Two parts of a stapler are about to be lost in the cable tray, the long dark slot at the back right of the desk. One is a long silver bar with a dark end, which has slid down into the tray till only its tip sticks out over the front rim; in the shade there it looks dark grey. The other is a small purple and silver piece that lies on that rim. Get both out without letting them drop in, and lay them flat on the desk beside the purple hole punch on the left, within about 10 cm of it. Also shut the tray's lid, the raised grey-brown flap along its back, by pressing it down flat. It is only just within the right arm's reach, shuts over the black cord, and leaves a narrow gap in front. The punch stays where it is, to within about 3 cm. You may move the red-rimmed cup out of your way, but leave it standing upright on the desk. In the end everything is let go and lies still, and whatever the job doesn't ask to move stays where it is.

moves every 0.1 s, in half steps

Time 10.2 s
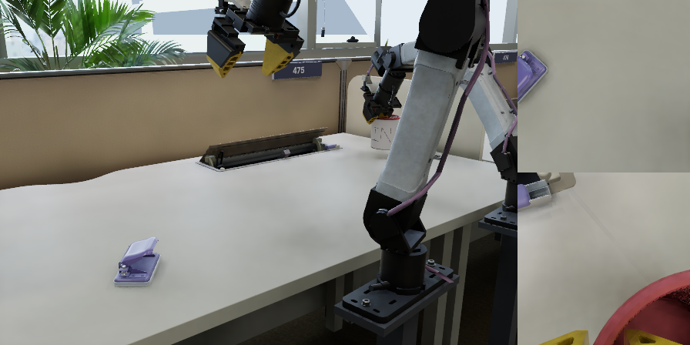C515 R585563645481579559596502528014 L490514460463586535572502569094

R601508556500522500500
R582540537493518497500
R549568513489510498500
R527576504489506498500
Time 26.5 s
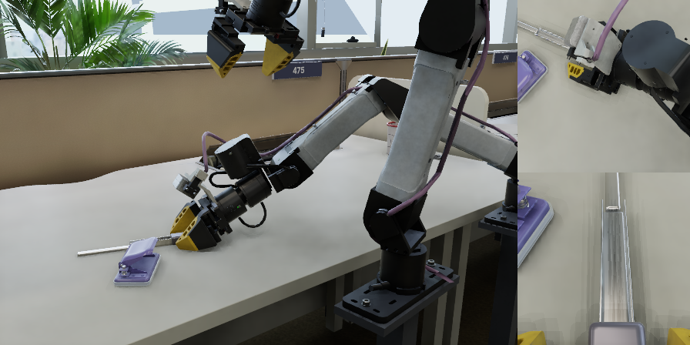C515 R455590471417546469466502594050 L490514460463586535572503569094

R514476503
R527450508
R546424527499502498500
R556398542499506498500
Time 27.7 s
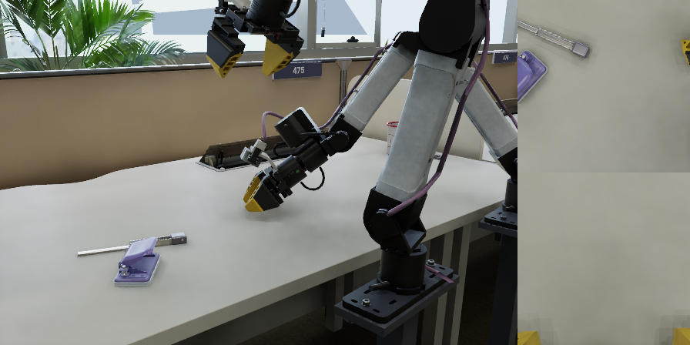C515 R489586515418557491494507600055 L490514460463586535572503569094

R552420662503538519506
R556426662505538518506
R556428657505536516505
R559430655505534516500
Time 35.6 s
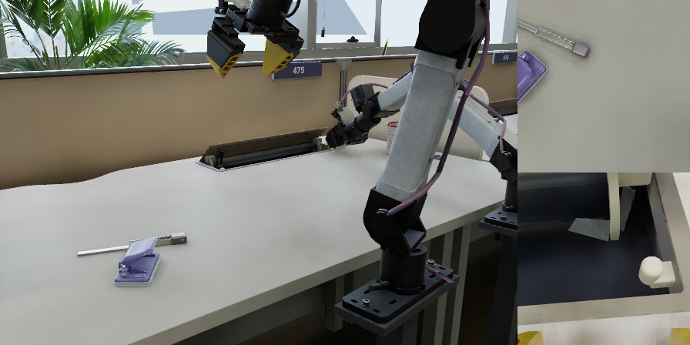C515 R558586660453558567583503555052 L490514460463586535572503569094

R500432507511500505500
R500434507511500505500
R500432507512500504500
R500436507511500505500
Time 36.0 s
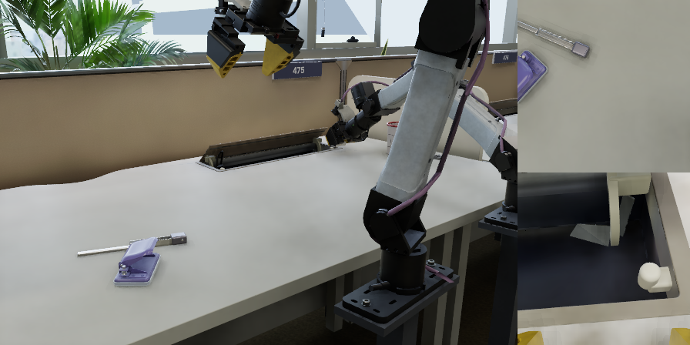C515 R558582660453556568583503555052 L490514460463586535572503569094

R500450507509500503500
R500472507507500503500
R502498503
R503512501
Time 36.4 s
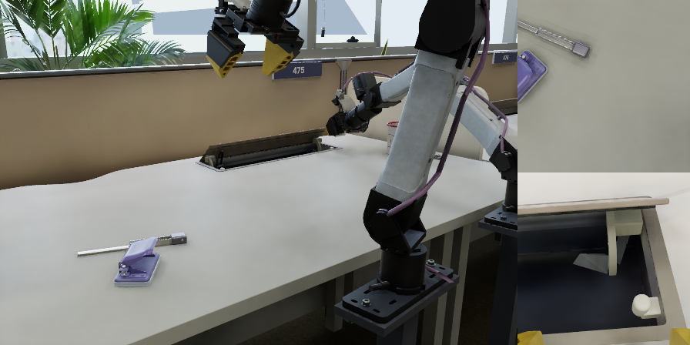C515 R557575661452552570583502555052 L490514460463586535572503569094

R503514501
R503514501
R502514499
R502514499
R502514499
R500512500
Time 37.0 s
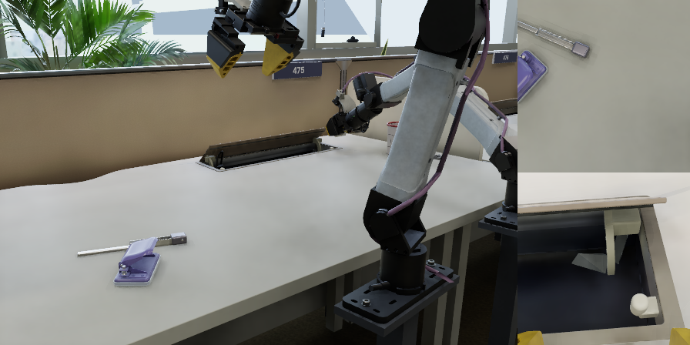C515 R558576661452552570583502555052 L490514460463586535572503569094

R499512498
R499512498
R490510478497494499500
R481510457497490499500
R464506416497484499500
R445468395506478501500
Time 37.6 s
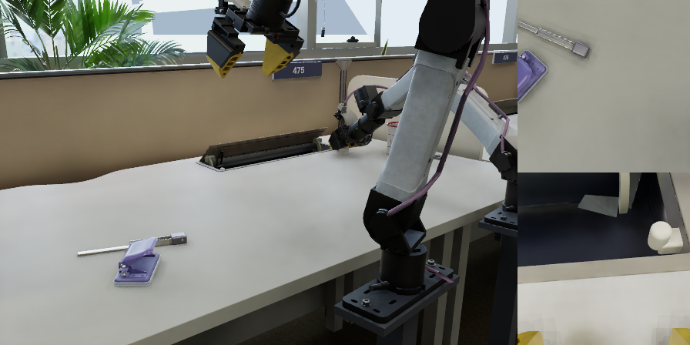C515 R559588651453560564582505556052 L490514460463586535572503569094

R419428376516472506500
R398404371523466509500
R398414364521466510500
R407432362517466508500
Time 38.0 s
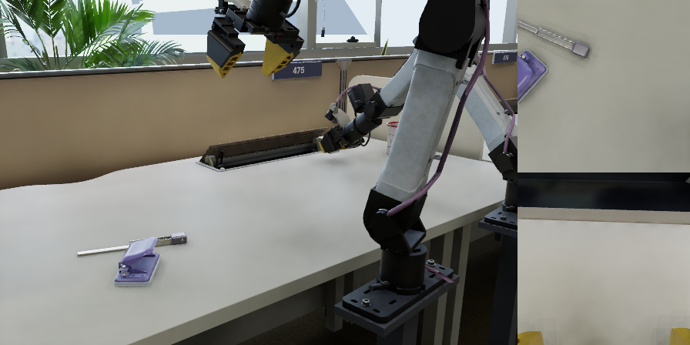C515 R547583628442558557573505569052 L490514460463586535572503569094

R418448360514468507500
R419456359512468507500
R420456356512468507500
R417452356512468507500
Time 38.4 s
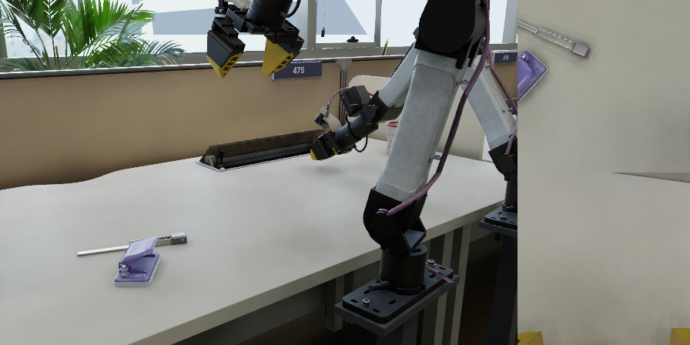C515 R535582604433558547560505580052 L490514460463586535572503569094

R419452355512470507500
R422456355510470508500
R424460356509472506500
R428466358509474506500
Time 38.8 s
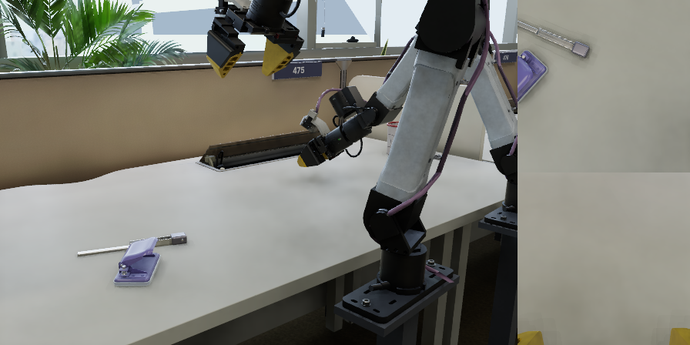C515 R523580578425556534544504590052 L490514460463586535572503569094

R431468359508476504500
R433470358506478506500
R433470358504478507500
R434470359504480507500
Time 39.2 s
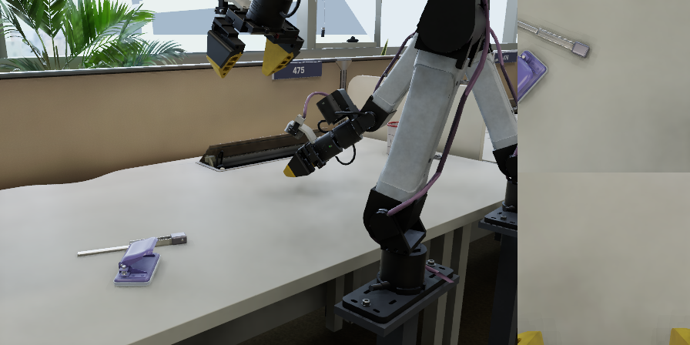C515 R511579553420556522528503596052 L490514460463586535572503569094

R434472359503480505500
R436472360503480505500
R434472359503480505500
R430472361503480505500
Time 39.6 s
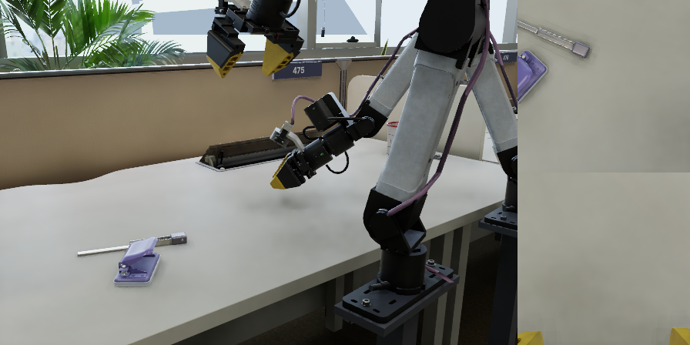C515 R501578528417555508512503599052 L490514460463586535572503569094

R426474362502480503500
R428490361500480500500
R435510358499480496500
R440520355500480493500
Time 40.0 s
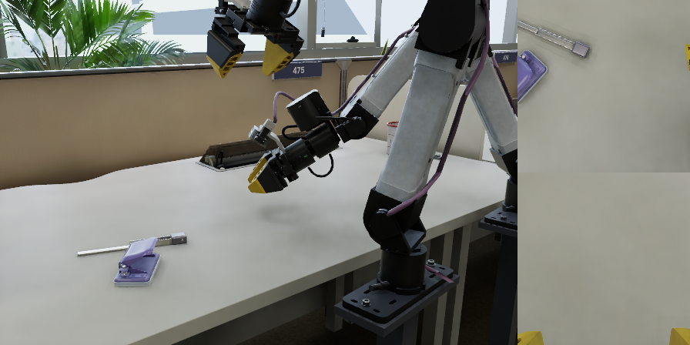C515 R489574503414551495496502600052 L490514460463586535572503569094

R440518355501480490500
R439512353502480492500
R438508354503480493500
R440514355502480492500
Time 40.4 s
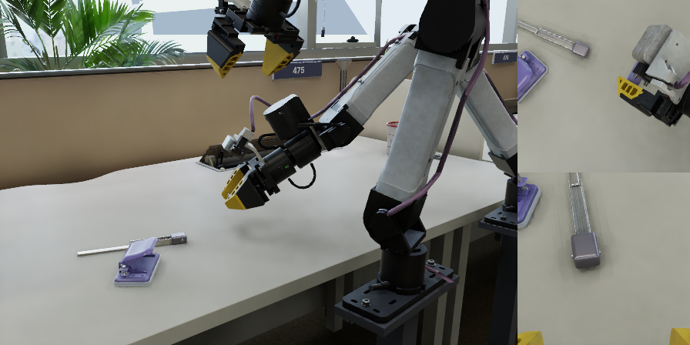C515 R477573478415551483481502598052 L490514460463586535572503569094

R444520357502480492500
R449524361502480489500
R460528381504482488500
R465532396504482488500
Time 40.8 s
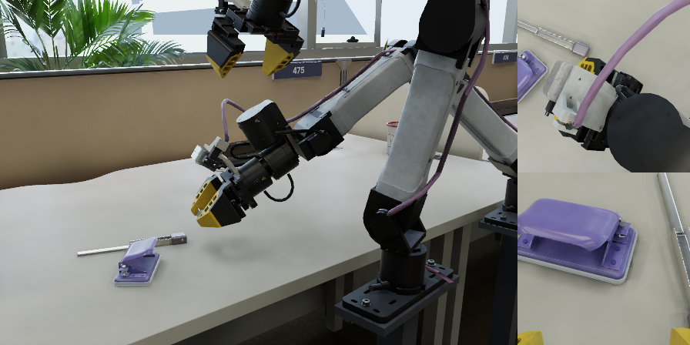C515 R466573456418550472469502595052 L490514460463586535572503569094

R473552429504490488500
R476570453504494488500
R484584472504496488500
R487586480505498489500
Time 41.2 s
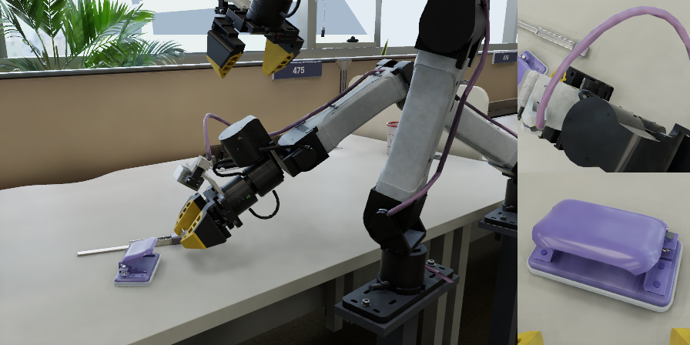C515 R461581450420552470467502594052 L490514460463586535572503569094

R493570483504498492500
R495550482
R498526482
R498508482
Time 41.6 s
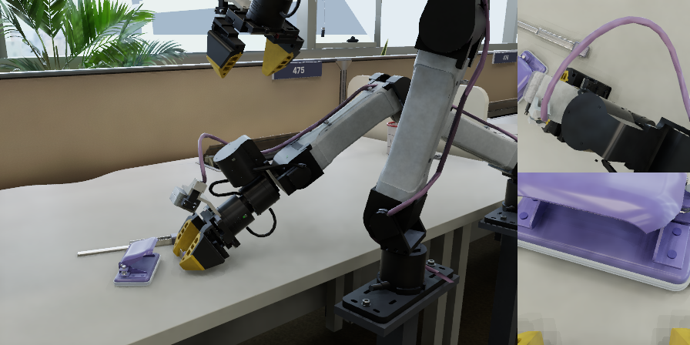C515 R460589449422555471467503594052 L490514460463586535572503569094

R499504484500498500517
R501506483502498499517
R501506483502498499510
R501506483
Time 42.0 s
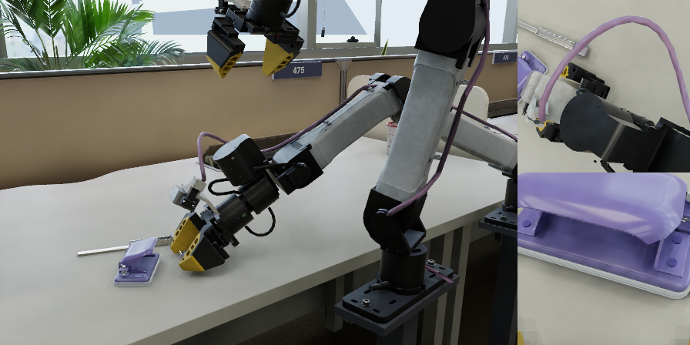C515 R460588449421554470466502594068 L490514460464586535572503569094

R503510486
R506516494
R506516501
R503510505
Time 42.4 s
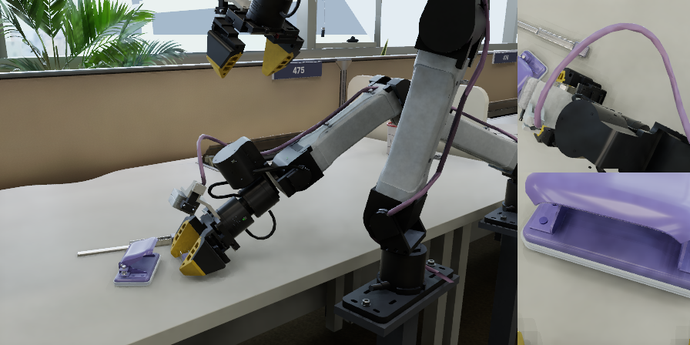C515 R460589447422555470465503594068 L490514460464586535572503569094

R501504504
R498500504
R498498504
hold
R512472507
R525446512
R537422538499504503500
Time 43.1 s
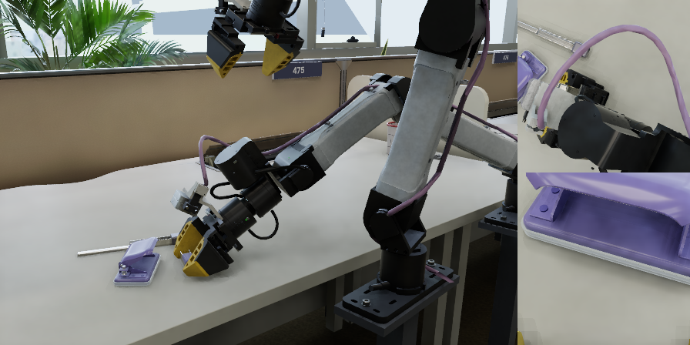C515 R463590447423557470465502594068 L490514460464586535572503569094

R542398561499508506500
R525392603498518516495
R501392648497526524495
R488402678498534530492
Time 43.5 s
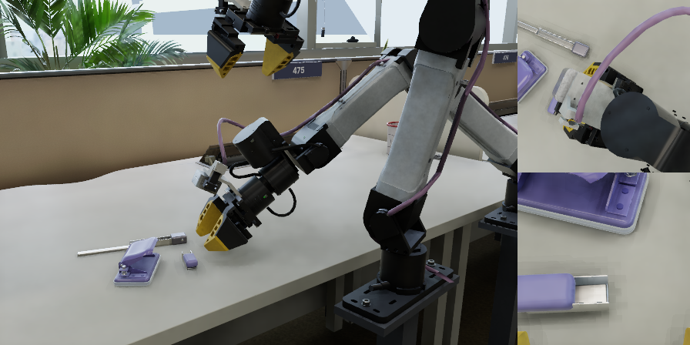C515 R469583462422558476472502596062 L490514460464586535572503569094

R488418690500536529492
R493424682500534529492
R496418668501532531492
R495410664502530532492
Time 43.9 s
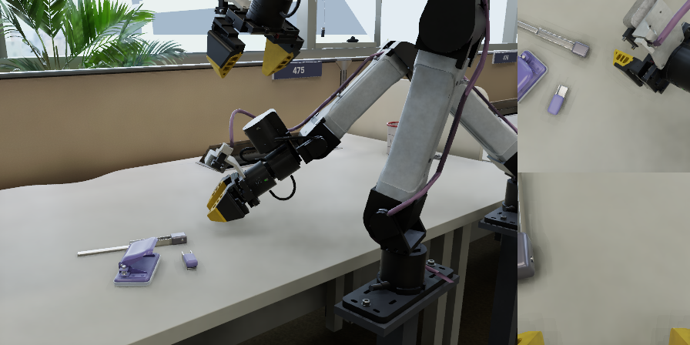C515 R470582492416553493492501600050 L490514460464586535572503569094

R495406666503530534492
R495406671503530534492
R500410675504532531492
R503414673505530530492
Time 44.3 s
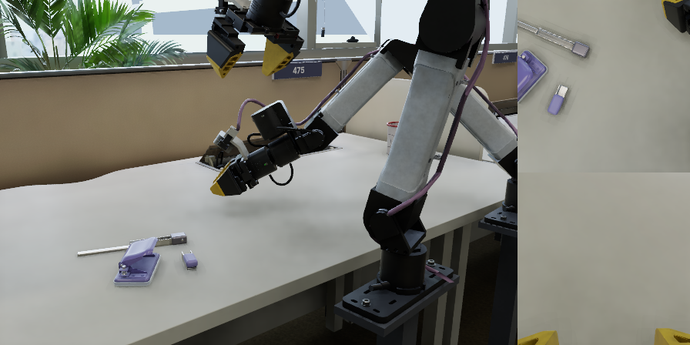C515 R470577520411545508509500600038 L490514460464586535572503569094

R506418669504530528492
R505420667506530527492
R501422669506530527492
R501426669507532529492
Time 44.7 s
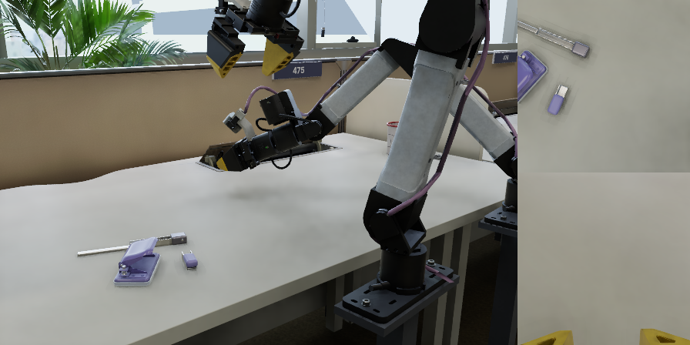C515 R472570548410536524526499597026 L490514460464586535572503569094

R506444673505532526492
R520470672502532521492
R528480670500532519492
R537478669501532516492
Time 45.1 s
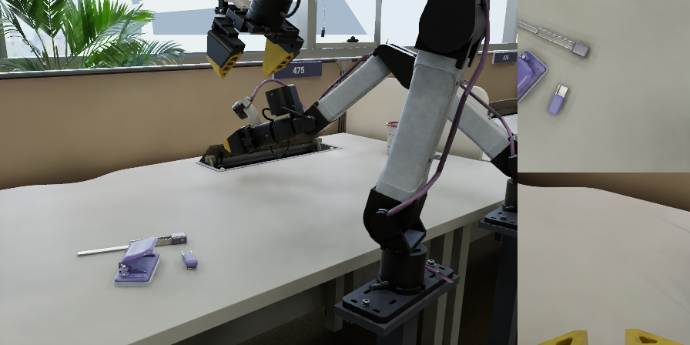C515 R475567576413529540542500591014 L490514460464586535572503569094

R541470667503530515494
R547466666504530514495
R553472664505528511495
R562484660503528508495
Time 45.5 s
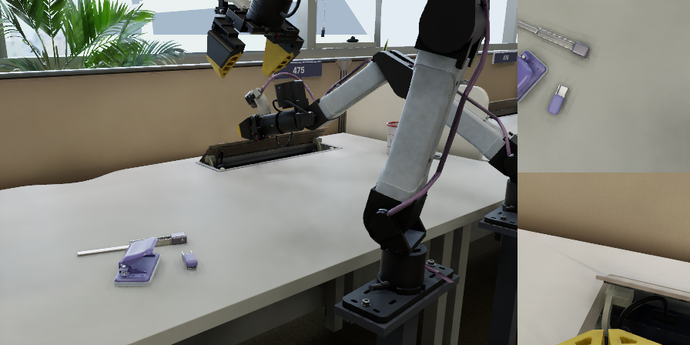C515 R482562603419521555556501583001 L490514460464586535572503569094

R568496658501528504500
R572502654499528503500
R573502651499528503500
R569504634498524504500
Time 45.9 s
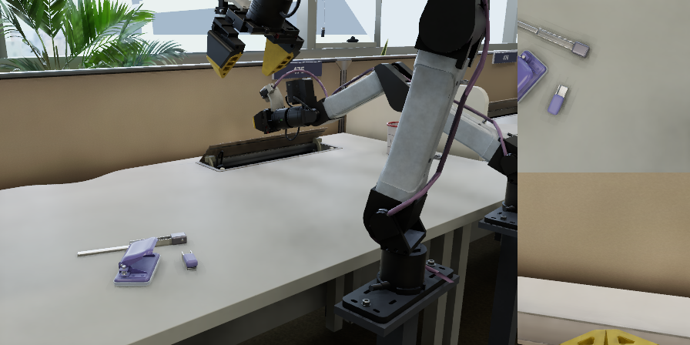C515 R493560629427517567568501574000 L490514460464586535572503569094

R565506620497522502500
R569516601496520501500
R573524589494520499500
R576538575493518497500
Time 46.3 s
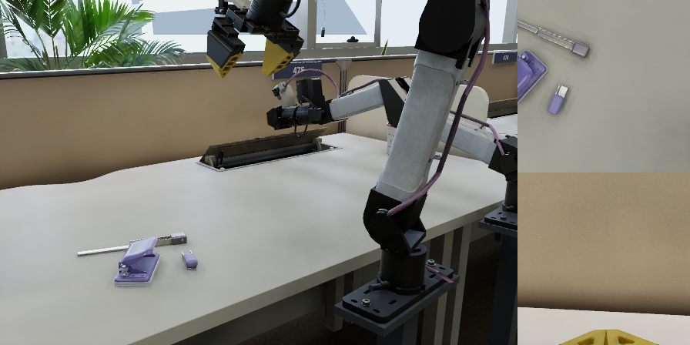C515 R504562646435516574575501566000 L490514460464586535572503569094

R575542570494518499500
R555556547494512499500
R535566527494508499500
R521568503489504495500
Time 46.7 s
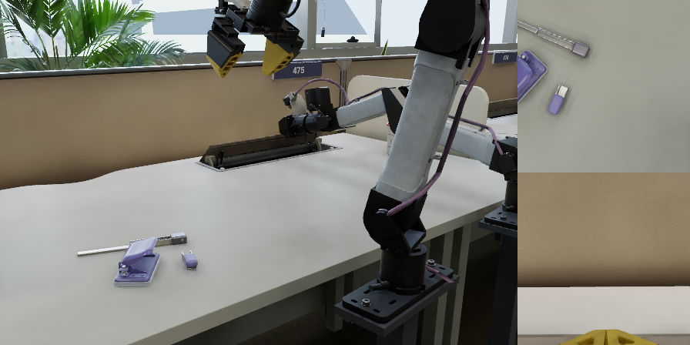C515 R513571654440520577579501561000 L490514460464586535572503569094

R519562490486502493500
R517562482481502489500
R521572477475502483500
R518566481475502483500
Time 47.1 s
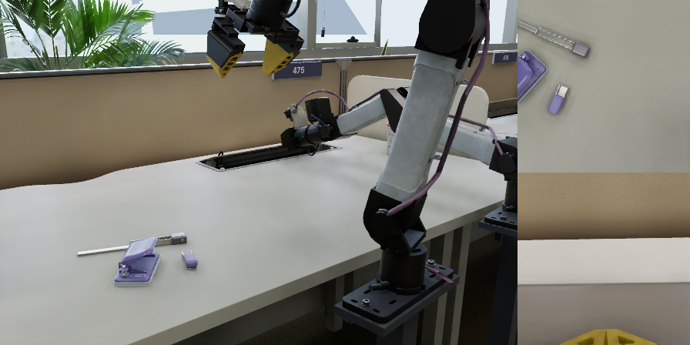C515 R515582652441528576579501561000 L490514460464586535572503569094

R517558482475502483500
R511542488480502487500
R509536492485502491500
R507522496489502495500
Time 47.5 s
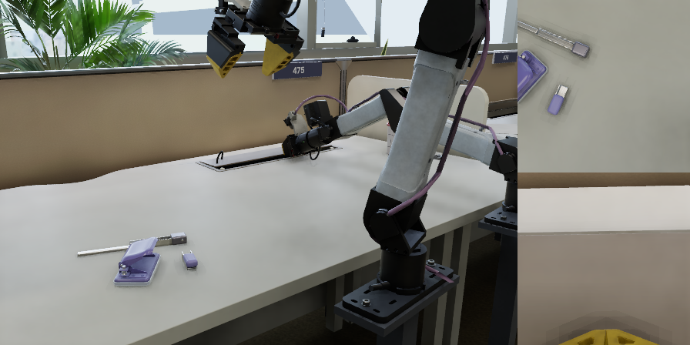C515 R516588650443538573579501561000 L490514460464586535572503569094

R505520497493502497500
R506518498494502499500
R504518499
R504518499
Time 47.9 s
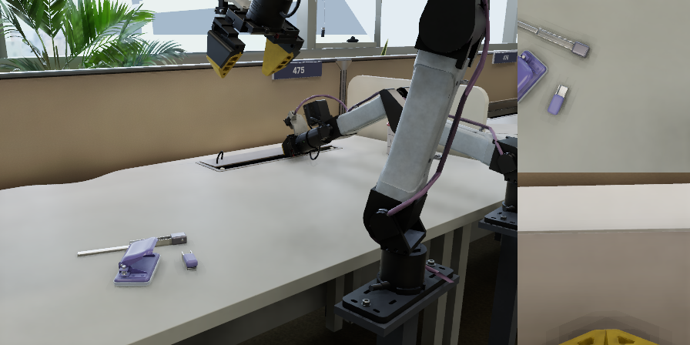C515 R516588650444539573579501561000 L490514460464586535572503569094

R503518498
R505516497
R505514497
R505514497
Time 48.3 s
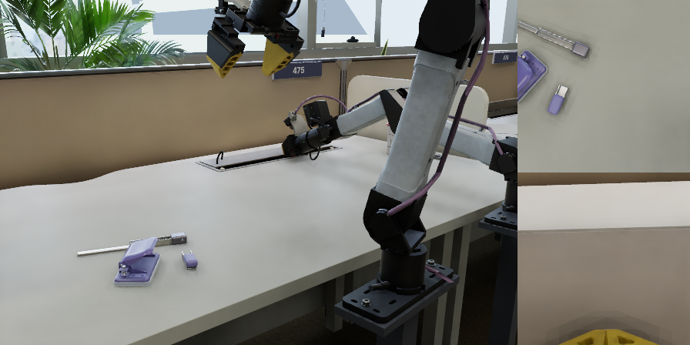C515 R516588650444539573580502560000 L490514460464586535572503569094

R505516497
R503514498
R503514498
R503514498
R503514498
R503514498
R503514498
R502512496
R508488490
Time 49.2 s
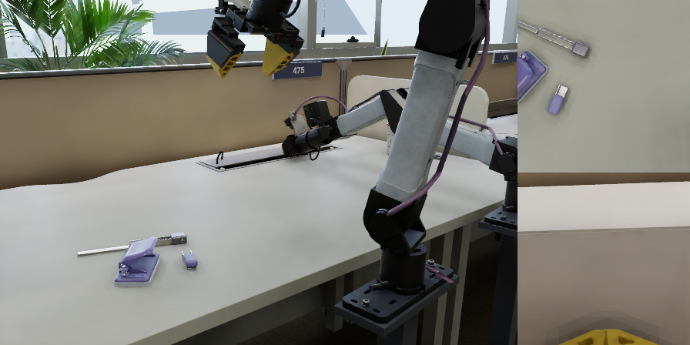C515 R516588650444538573580503560000 L490514460464586535572503569094

R513464484
R523442470494500494516
R528424462494500494516
R535400451498498497540
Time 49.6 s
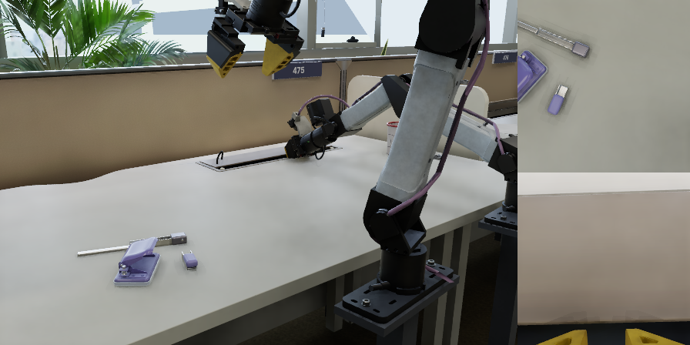C515 R521589644446546570580502560023 L490514460464586535572503569094

R541374446501500502533
R544354443505500504540
R538330449511498509535
R522318469520498516536
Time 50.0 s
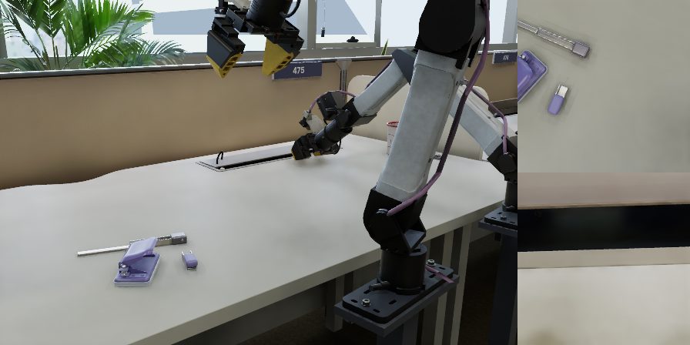C515 R531586630451559565580502559081 L490514460464586535572503569094

R509318485524498518520
R492346503525498520507
R486376512521498517500
R485398514520498516500
